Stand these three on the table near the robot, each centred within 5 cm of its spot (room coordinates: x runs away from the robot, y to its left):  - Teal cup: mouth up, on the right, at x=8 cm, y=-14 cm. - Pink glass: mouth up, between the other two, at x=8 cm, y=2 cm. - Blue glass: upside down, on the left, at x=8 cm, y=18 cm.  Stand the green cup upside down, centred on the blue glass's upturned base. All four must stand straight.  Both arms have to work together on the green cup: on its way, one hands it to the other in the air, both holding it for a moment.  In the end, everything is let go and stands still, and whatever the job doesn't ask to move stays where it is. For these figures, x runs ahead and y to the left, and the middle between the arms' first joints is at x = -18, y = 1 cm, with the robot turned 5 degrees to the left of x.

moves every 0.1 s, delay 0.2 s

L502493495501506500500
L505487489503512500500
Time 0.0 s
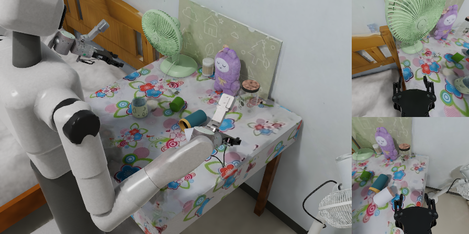C543 R546720463542558570585501448071e453714385 L436724586573556538546501411070e350719501

L507489483505515502500
L509493476506517504500
L512496470506518506500
L513499468507517507500
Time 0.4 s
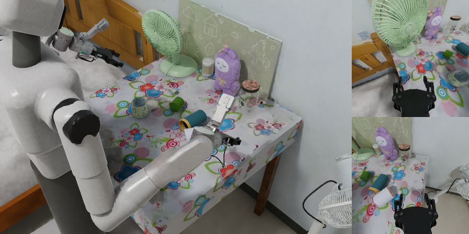C543 R546720463542558570585501448071e453714385 L438720580579556527529506405070e345716506

L514501466507516508500
L514502465507516509500e483483524
L509500479505510506500e486485520
L507502481505509507500
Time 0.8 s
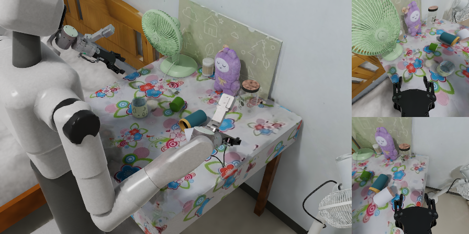C543 R546720463542558570585501448071e453714385 L444719567578562514505516401070e339712512

L511504473506512509500
L514503467508515510500
L514504468509515511500e502477534
L513504470509514511500e506474538
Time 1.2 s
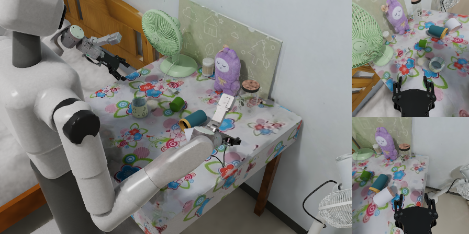C543 R546720463542558570585501448071e453714385 L447721557571570507487524404070e337706521

L512505472509514511500
L512504474509514511500
L512504474509513512500
L511504477509513512500
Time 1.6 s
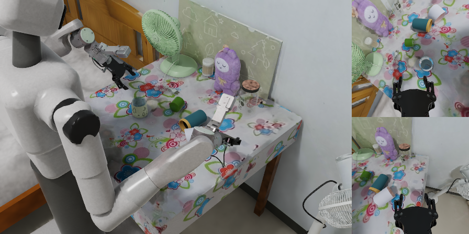C543 R546720463542558570585501448071e453714385 L452724545560580503464530412070e340697535

L511505478509513512500e532469532
L511505481509512511500e535466530
L509505485511512512500
L509505485510512512500
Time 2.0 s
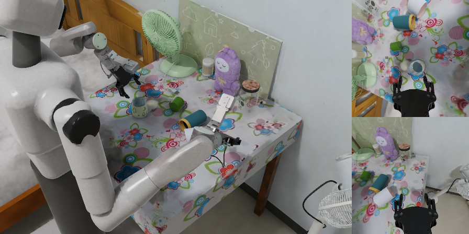C543 R546720463542558570585501448071e453714385 L456727534545589503443531424070e353688546

L510504484510512512500
L509505486510512512500e546459514
L508505488511512512500
L508504493511511512500
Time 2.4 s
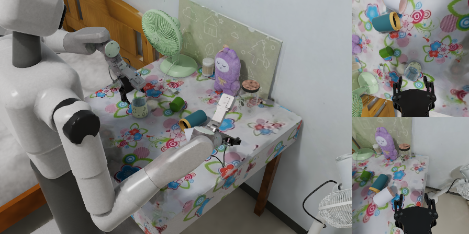C543 R546720463542558570585501448071e453714385 L458730528531595508428529437070e367678553

L507505491510511512500
L507504494511511512500
L505505494511512513500
L505505496512511512500
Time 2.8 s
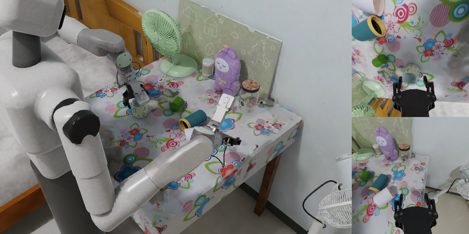C543 R546720463542558570585501448071e453714385 L461733522514597518413520456070e388660553

L505505497511511512500
L504505498510511512500
L504504500510509510500
L503502500507505506500
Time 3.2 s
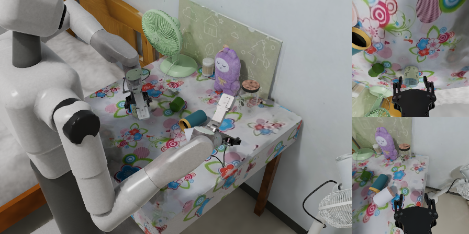C543 R546720463542558570585501448071e453714385 L462736520500595530404508473070e405648546

L502503501504503503500
L501505502502502502500
L500506501501502502500e509488490
L500507500501501502500e510486488
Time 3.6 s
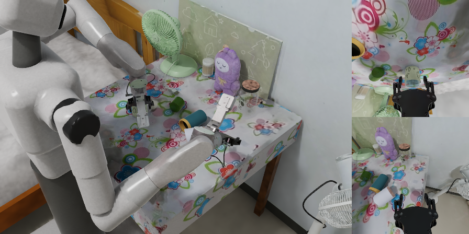C543 R546720463542558570585501448071e453714385 L463737519495592538402502480070e413643540

L503502505504502501500
L501501502
hold
hold
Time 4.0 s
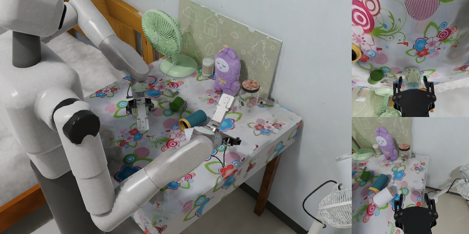C543 R546720463542558570585501448071e453714385 L463740519493591540402500483070e416640536

hold
L498504512
L496509522
L493509524
L494506520e494492504
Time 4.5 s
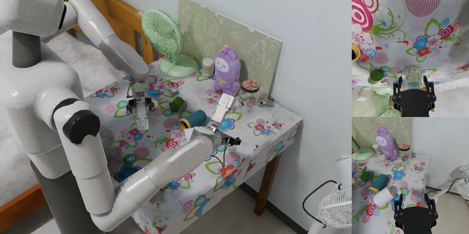C543 R546720463542558570585501448071e453714385 L463740522494591541401500484070e416640537

L496503516e497487501
L498499516
L499499508500499500460
L499500503500499500460
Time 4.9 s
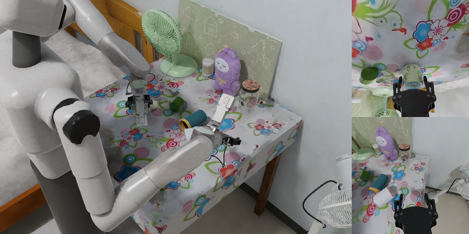C543 R546720463542558570585501448071e453714385 L461743530493591540401500483070e413638539

L500500501500500500460
L500500501500500500460
L500500500500500500460
L499494500494500499490
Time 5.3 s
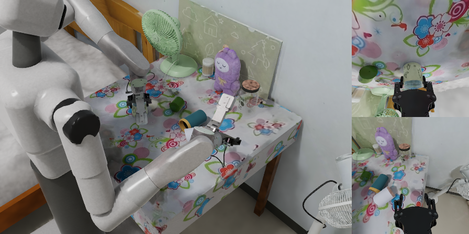C543 R546720463542558570585501448071e453714385 L460742531493591540402500482061e412637540

L499487499489499498490
L499487500484498496490e471489519
L499491498482499495490e467493520
L498492501482498494490
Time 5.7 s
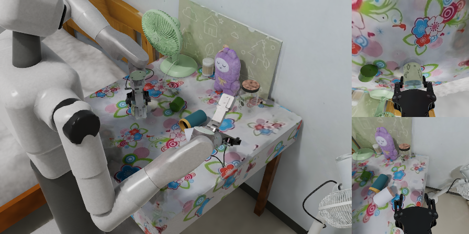C543 R546720463542558570585501448071e453714385 L460740530494595529402499482061e406636544

L497494498481498495490
L496496498481497495490
L496498498481497495490
L496499499481496495490
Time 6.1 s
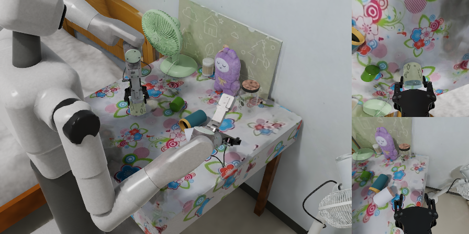C543 R546720463542558570585501448071e453714385 L459738529499600506402501481061e394636551

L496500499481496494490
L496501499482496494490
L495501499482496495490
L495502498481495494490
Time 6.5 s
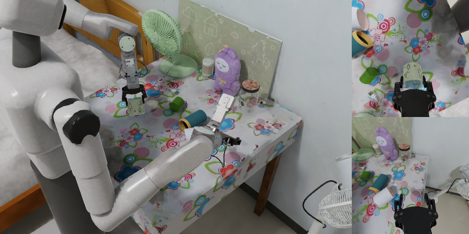C543 R546720463542558570585501448071e453714385 L457737527508597475403502477061e381642557

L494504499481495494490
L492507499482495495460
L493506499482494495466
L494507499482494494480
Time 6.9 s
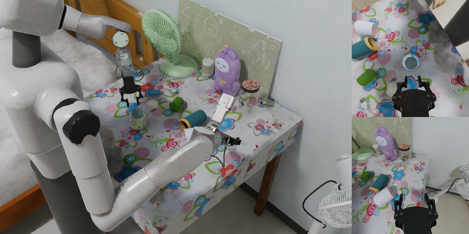C543 R546720463542558570585501448071e453714385 L455738526517587453404503472035e372648558

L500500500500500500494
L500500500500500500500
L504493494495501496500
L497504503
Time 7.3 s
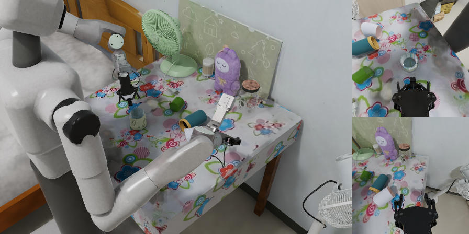C543 R546720463542558570585501448071e453714385 L453739525523577440406503467000e367654559

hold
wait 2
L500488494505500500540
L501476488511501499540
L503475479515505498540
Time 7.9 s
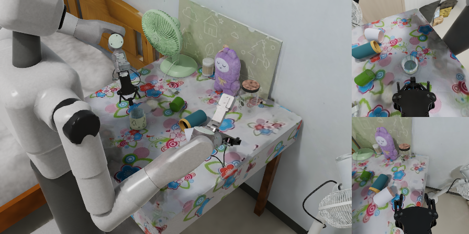C543 R546720463542558570585501448071e453714385 L453738524525575439406504467005e367653559

L503482475518507499540
L502490473518509500528
L501494473518510500514
L501498476518509501500
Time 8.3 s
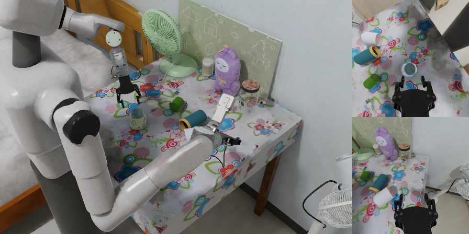C543 R546720463542558570585501448071e453714385 L454732519523586454405510472056e366647559

L501500477517510501500e529492495
L501502481517510501500e532493493
L501503480516510501500
L501504484517511502500
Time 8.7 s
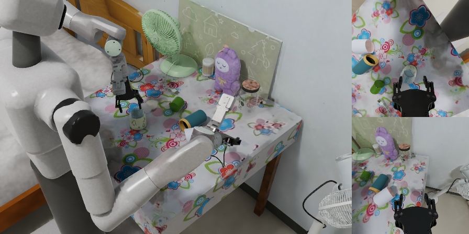C543 R546720463542558570585501448071e453714385 L455731511517596477402514487069e376641557

L500505486518510502500
L501505488518510502500
L499506489517511502500
L500507493517511502500
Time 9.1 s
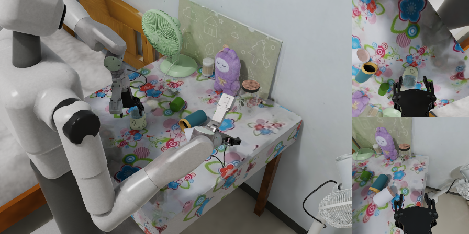C543 R546720463542558570585501448071e453714385 L456733504513599502401513506069e394636551

L500508494518510503500
L501507497517509502500
L501506498515509502500
L500504500509506501500
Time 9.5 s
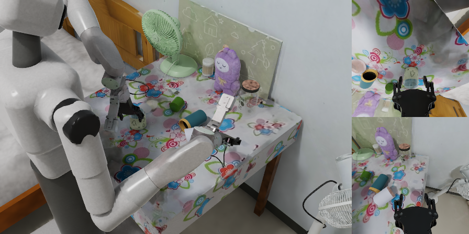C543 R546720463542558570585501448071e453714385 L456736501512596525403506522069e410632540

L501504500505503500500
L501505502504501500500
L501506501504502500500
L500507502504502501500
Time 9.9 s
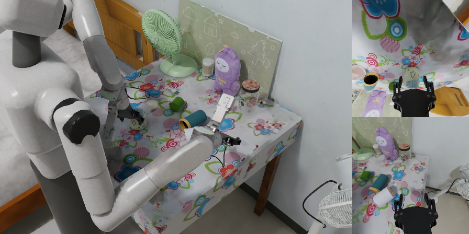C543 R546720463542558570585501448071e453714385 L456738501513593535405502530069e417630532

L500505501
hold
hold
hold
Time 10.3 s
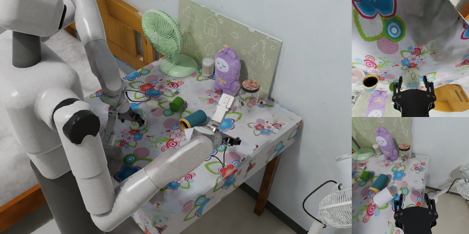C543 R546720463542558570585501448071e453714385 L456740501513591539405500532069e419631530

hold
L503505511
L507510522
L507509525
L506505522
L505502517e490505513
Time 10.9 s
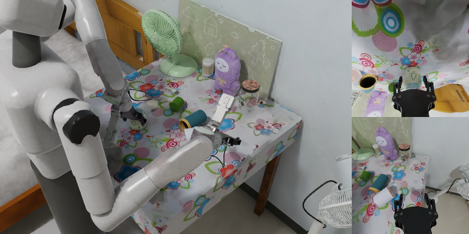C543 R546720463542558570585501448071e453714385 L458742506513591539405500532069e418632532

L505500515e491505512
L502501506499499500460
L501500502499500499460
L500500499499500499460
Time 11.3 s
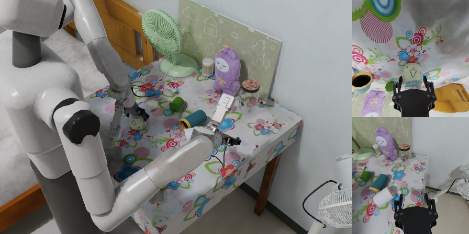C543 R546720463542558570585501448071e453714385 L460743513513591539405499532065e415633535

L500500499499500500460
L500500499500500500460
L499494499494499500490
L498488498489497501490
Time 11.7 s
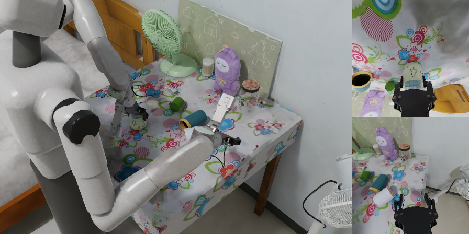C543 R546720463542558570585501448071e453714385 L460743514513591539405500532060e415633536

L499488500485495500490
L500492500483495499490
L498494501482494500490
L498495500481494500490
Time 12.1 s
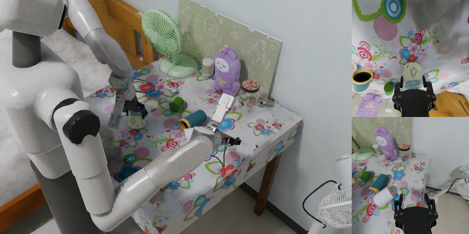C543 R546720463542558570585501448071e453714385 L459740513510597523404503528060e406633543

L500495501481494499490
L498496502482494500490
L498496502482493500490
L498496502482493500490
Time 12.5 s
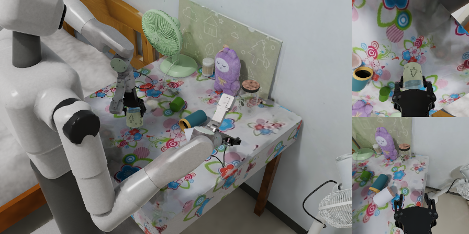C543 R546720463542558570585501448071e453714385 L457739512508600497402508519060e393637552

L497497503482493500490
L496497503482494500490
L495498503482494500490
L495499503482493500490
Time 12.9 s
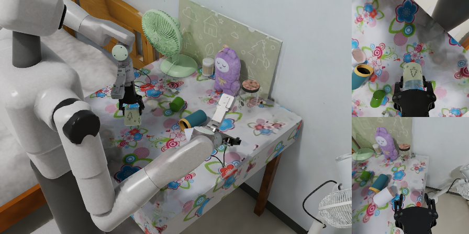C543 R546720463542558570585501448071e453714385 L456738512508596475401511509060e384642556

L494500504482493500490
L493500504482493500490
L492501504482493500490
L492503504482493500490
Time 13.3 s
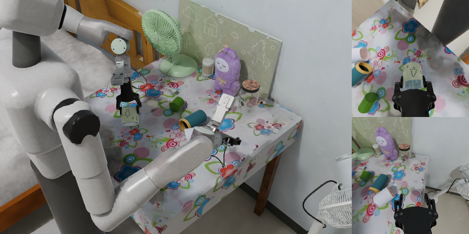C543 R546720463542558570585501448071e453714385 L452737512511585448401511497060e375648558

L491504505483493501490
L490505505483493501490
L490507504483492500490
L490509505483492500490
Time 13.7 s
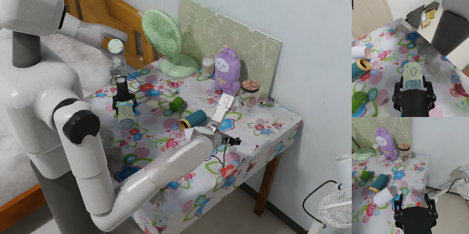C543 R546720463542558570585501448071e453714385 L448738513516568429401507485060e369655558

L490510504485492500490
L492512504488493500490
L494512503492495501490
L497512502496497500490
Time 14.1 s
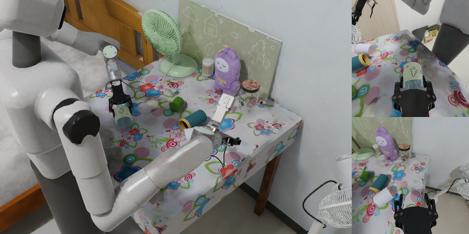C543 R546720463542558570585501448071e453714385 L444742514524550417404502474060e366662558

L500509500
L501508500
L501505500500499500514
L499503500500499501511
